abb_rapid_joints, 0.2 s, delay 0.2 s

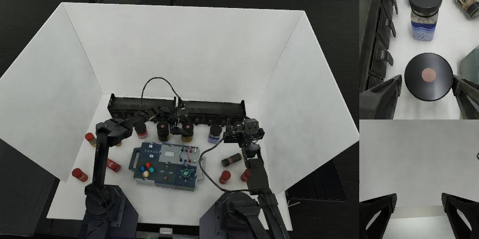R joints 7 -53 60 -2 3 -2, 301 -262 389, 97 14 -18, -15 99 -3, 67. L joints -27 33 3 -59 47 104, 412 -53 124, 1 -71 -70, -100 1 -2, 67. Camera -161 -48 1096, 54 3 -84, 5 -100 0
T_ROB_R: MoveAbsJ [7.1,-53.1,59.6,-1.8,2.8,-2.4], vmax, fine, tool0;
T_ROB_R: g_MoveTo 66.6;
T_ROB_L: MoveAbsJ [-26.5,33.0,2.7,-58.9,47.0,103.9], vmax, fine, tool0;
T_ROB_L: g_MoveTo 66.6;

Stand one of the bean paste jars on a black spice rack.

T_ROB_L: MoveAbsJ [-28.2,35.2,0.4,-58.4,46.5,101.6], vmax, fine, tool0;
